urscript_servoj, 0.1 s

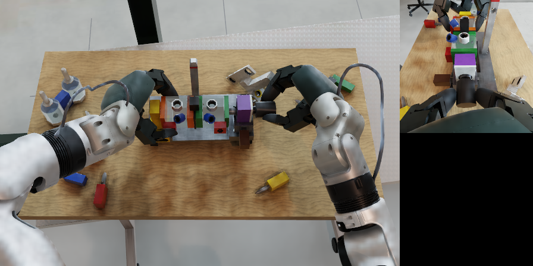R joints -41 -24 14 8 -23 42 29, 378 -86 164, -1 81 -58, 100 1 0, 23, tips -26 63 123, -24 94 121, -53 37 50. L joints -92 52 -108 5 -73 19 32, 368 69 166, 0 -73 -69, 100 -2 2, 53, tips 22 49 121, 24 111 119, 49 35 46. Camera 1 3 803, 46 3 -89, 1 -100 -3
servoj([-0.7222, -0.4232, 0.2454, 0.1414, -0.4085, 0.7313, 0.5082]) # right
rq_move(193) # right
set_thumb([-0.026, 0.063, 0.123]) # right
set_index([-0.024, 0.094, 0.121]) # right
set_middle([-0.053, 0.037, 0.050]) # right
servoj([-1.6024, 0.9118, -1.8935, 0.0933, -1.2672, 0.3301, 0.5646]) # left
rq_move(114) # left
set_thumb([0.022, 0.049, 0.121]) # left
set_index([0.024, 0.111, 0.119]) # left
set_middle([0.049, 0.035, 0.046]) # left

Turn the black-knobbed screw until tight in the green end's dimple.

servoj([-0.7251, -0.4238, 0.2462, 0.1404, -0.4012, 0.7291, 0.5152]) # right
rq_move(219) # right
set_thumb([-0.026, 0.062, 0.123]) # right
rq_move(233) # left
